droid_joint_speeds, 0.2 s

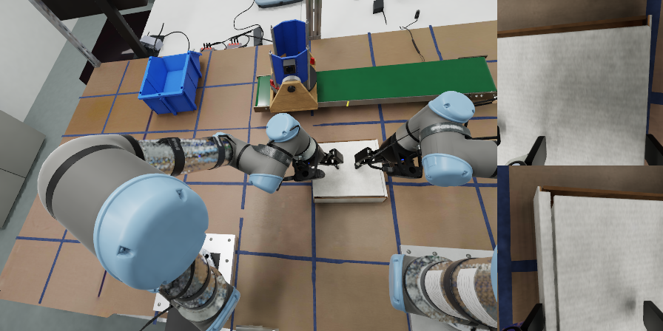R joints 84 -91 140 -135 -70 -188, 354 -180 47, -2 37 -93, -4 93 37, 87. L joints -117 -107 -128 -23 73 149, 349 -44 46, 1 -37 -93, -4 93 -37, 88. Camera -2 2 859, 40 24 -89, 9 -97 -22

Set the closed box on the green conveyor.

[0.00, 0.00, 0.00, 0.00, -0.01, 0.00, 0.00, -0.01, -0.01, 0.01, 0.01, 0.00, -0.02, 0.00]
